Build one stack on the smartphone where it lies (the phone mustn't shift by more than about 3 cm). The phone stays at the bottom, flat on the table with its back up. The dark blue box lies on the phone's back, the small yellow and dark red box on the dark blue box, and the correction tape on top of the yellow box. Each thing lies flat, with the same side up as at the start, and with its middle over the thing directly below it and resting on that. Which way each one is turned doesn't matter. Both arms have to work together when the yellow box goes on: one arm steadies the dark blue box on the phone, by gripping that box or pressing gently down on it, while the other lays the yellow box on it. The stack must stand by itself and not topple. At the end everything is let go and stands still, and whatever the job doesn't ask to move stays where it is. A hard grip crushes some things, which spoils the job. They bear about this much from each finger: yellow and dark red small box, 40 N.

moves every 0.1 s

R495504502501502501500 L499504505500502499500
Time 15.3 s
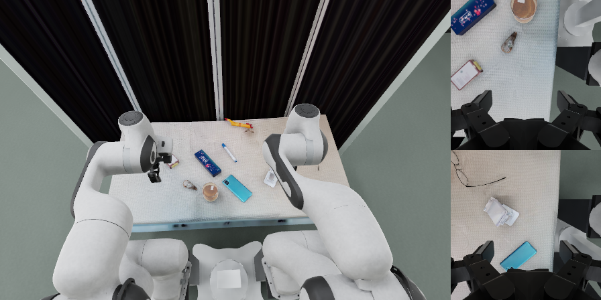C559 R559722355501600498504498400085e560636238 L431721349500600497505497400085e436636233

R489508504501504502500 L498509509500504499500
R478517508502508504500 L495519520499508497500
R467527511503511506500 L493529528497511496500
R468529510502510506500 L493531527496511496500
R465533510501511506500 L493535531495512495500
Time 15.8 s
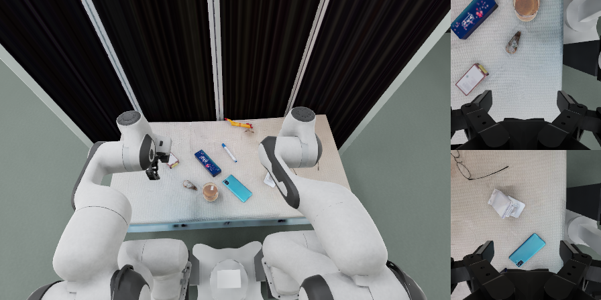C559 R552726358496600502496502400085e560635240 L428726355502600499496499400085e435633240

R463534511501513507500 L495536536495513494500
R461535513502513507500 L495535539496514494500
R459537513502514507500 L496537541496514493500
R459538513502514507500 L496538542495515493500
R460537512501514507500 L497538541495515493500
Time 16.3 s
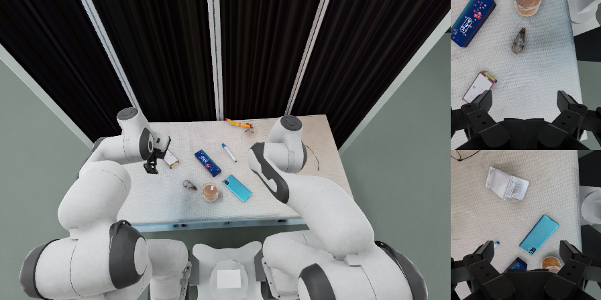C559 R538736363488599508480505402085e559632247 L425738366507600495478497403085e432629259

R460537512501514508500 L496538542496515494500
R459537512501514508500 L496539543496515494500
R461536512502514507500 L495538541496514494500
R460537512502514507500 L495538542496514494500
R460537512502514507500 L494539543497514494500
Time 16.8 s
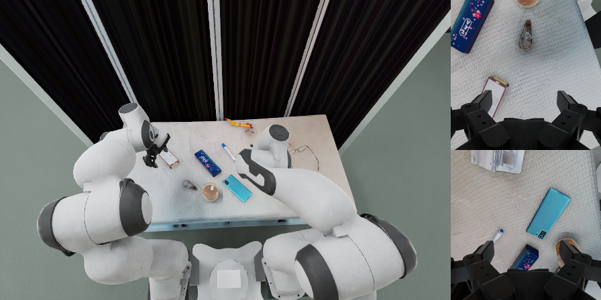C559 R524746368480597515463507407085e558630258 L422749379512599490460496408085e431630282

R461537511501514507500 L494539542497514494500
R461538511501514507500 L494540542497514494500
R461538512501515507500 L493540542497515494500
R462537512501514507500 L492539541497514494500
R460537514501514507500 L491540541497514494500
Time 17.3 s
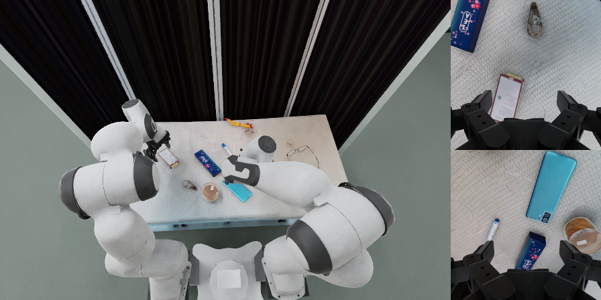C559 R511757372474594523447506415085e554628274 L419762392516598486444497417085e431636302

R459537516502514507500 L490540540496514494500
R460537518502513506500 L491539538496514493500
R460538519502512505500 L494537535496513493500
R464537519502511505500 L496535531496511493500
R472531516501508503500 L499525522497507495500
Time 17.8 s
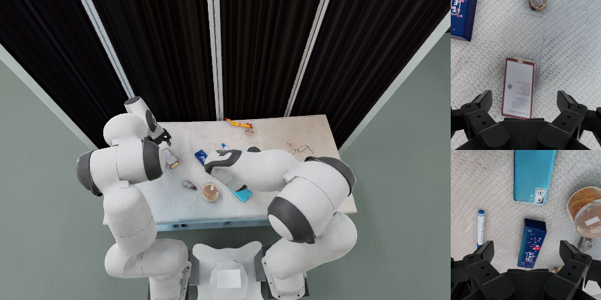C559 R497767375469590531433502426085e545631290 L415774404518597481432498427085e429646318

R475528517501507502500 L500522518497506495500
R482522514501506501500 L502514512498504496500
R487517511501504501500 L502510508498503496500
R486519510501504501500 L502509506498503496500
R485520509501505501500 L502510505498502496500
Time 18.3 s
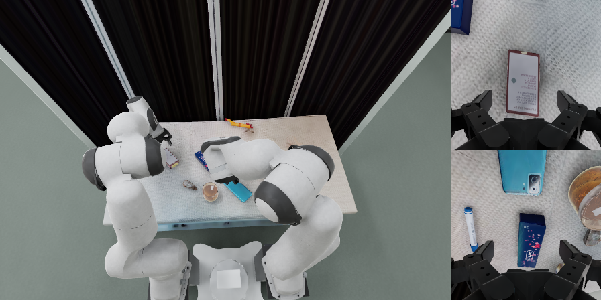C559 R491772378467588534428500431085e539636301 L414778407518596479428498430085e428650324

R485521510501504500500 L502511505498502496500
R485522510501504499500 L502511504498502496500
R487521508500503499500 L502511504498502496500
R489519507500503499500 L502510504498501496500
R490517506 L503508503498501496500
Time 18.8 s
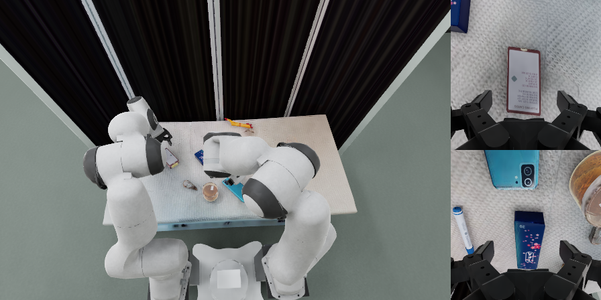C559 R487777380468587537424500434085e532639304 L414779408518596479427499431085e428652325

R492516505501502500500 L503507502498501497500
R493515505 L503506502498501497500
R494515504 L503505501498501497500
R495513504 L503505501498501497500
R496511503 L502505502499500497500
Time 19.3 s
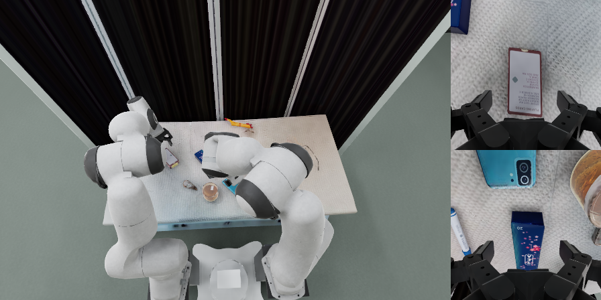C559 R485779381468587538423500436085e529641305 L414780408520595478427499432085e427653326

R497509503 L501504502
R498508502 L500503501
R498507502
R498507502
R498507501 L501498500
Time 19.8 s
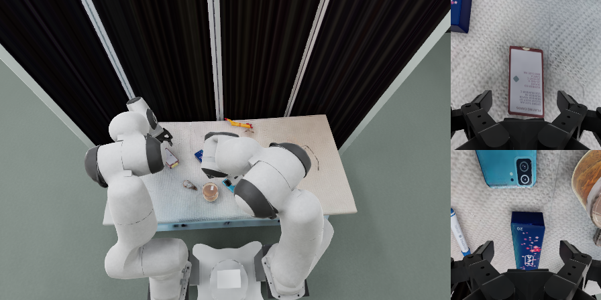C559 R485780381468587538423500436085e528642306 L414782409521595477427500432085e427654327

R498505501 L501498499
R499503500 L501498499
L500498499
L500498499
R501498500 L500498499
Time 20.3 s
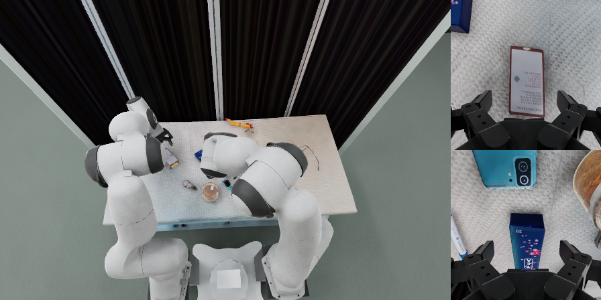C559 R484782381468587538424501435085e526643307 L414781409521595477427500432085e427654327

R501498500 L500498498
R500498500 L500498498
L500498498
L500498498
L500498498
L500498498
L500498498
L500499498
L500500498
L500500498
L500501498
hold
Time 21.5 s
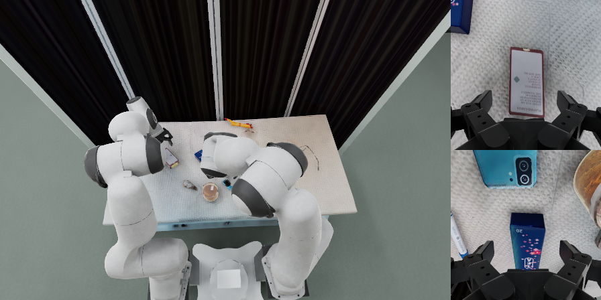C559 R484782381468587538424501436085e526643307 L414781409521595477427500432085e427654327

hold
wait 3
R499508501 L501510498
R497518503 L502520496
R495527505 L503529496
R494536508 L504536498
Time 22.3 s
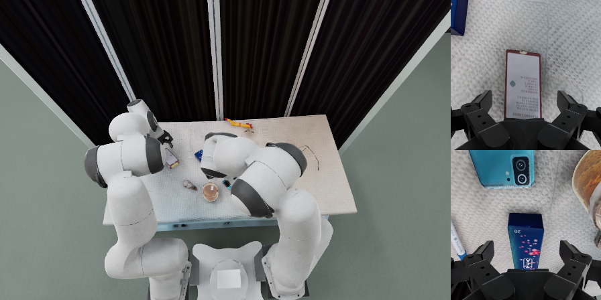C559 R483783381467586539423500436085e525643307 L415784406521595477427499431085e427654327

R496537509 L504535501
R497534509 L503531504
R498526508500499499495 L502524506
R498519508500499499495 L501517507
R499513507500499499490 L501513508502501500495
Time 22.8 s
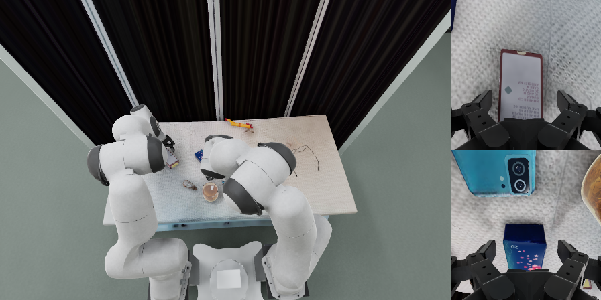C559 R482790382467587538424499435080e521648310 L416791405521595476428499431085e427656329

R500511506501500500495 L501511508502501500495
R500510505500500500491 L501510508502501500493
R501511504500500499495 L501511507
R501511504500499499491 L501511507
R501511504500499499495 L501510506
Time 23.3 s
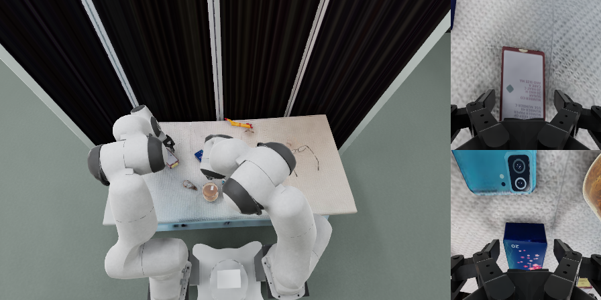C559 R482791383467587538424499435069e520648310 L416792405521595478428500431077e427657330

R500511504500499499460 L500508505500501500464
R500509503500500499464 L499504505500501500464
R500505502500500499464 L499501505500500500468
R499502501500500500479 L499499504500500500483
R500501499500500500484 L499499502500500500484
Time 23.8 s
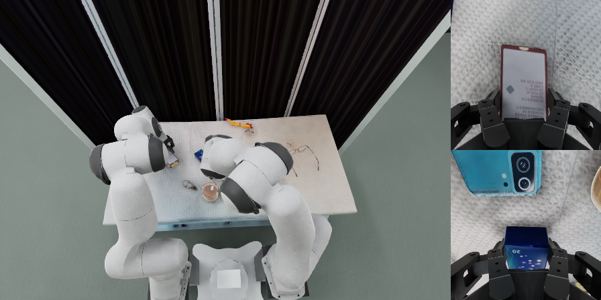C559 R482792384467587538424500435046e519649311 L416794407521595478427500432058e427658331

R500501499500500500484 L499499500500500499484
R500501499500500500484
hold
hold
hold
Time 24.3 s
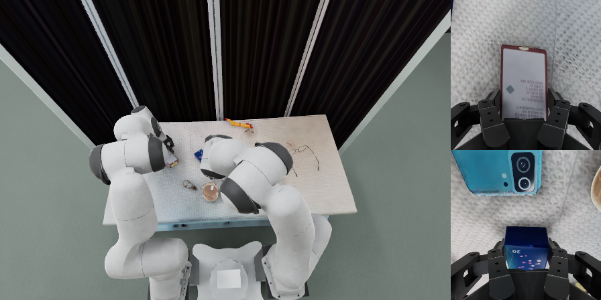C559 R482792384468587538424500435046e519649311 L415794407521595478427500431058e427658331

hold
R500496499 L501493499
R500491499 L501487499
R500482499 L501476499
R500472499 L501465498
R500466499 L501459496
